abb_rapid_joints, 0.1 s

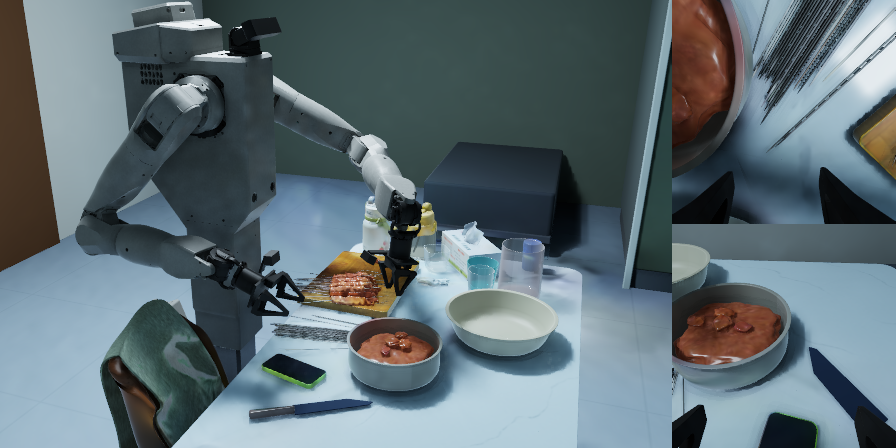R joints 41 -5 -18 129 -10 -20 11, 381 -349 189, 94 -1 -34, -1 -100 2, 89. L joints 60 18 -81 -78 -19 10 80, 563 -91 147, -9 -13 -99, -67 74 -3, 53. Camera 976 -1648 915, -33 88 -34, 94 35 0
T_ROB_R: MoveAbsJ [40.6,-4.7,-18.1,128.9,-10.3,-19.9,10.7], vmax, fine, tool0;
T_ROB_R: g_MoveTo 88.9;
T_ROB_L: MoveAbsJ [60.0,17.7,-80.8,-77.9,-18.6,9.8,79.9], vmax, fine, tool0;
T_ROB_L: g_MoveTo 52.9;

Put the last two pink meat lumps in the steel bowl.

T_ROB_R: MoveAbsJ [40.7,-4.7,-18.0,128.6,-10.3,-19.6,10.7], vmax, fine, tool0;
T_ROB_L: MoveAbsJ [59.9,32.9,-83.4,-93.7,-20.1,-0.7,80.0], vmax, fine, tool0;
T_ROB_L: g_MoveTo 53.2;
